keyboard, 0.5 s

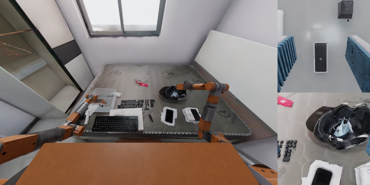R 393 489 527, 0 69 72, 100 2 -1, 88. L -480 840 578, 1 94 34, 100 0 -4, 48. Base. Camera 877, 0 73 69, 100 0 0

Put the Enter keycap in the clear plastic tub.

L> d27 r42 w16 i2 e2 j1 B 0 0 0.1
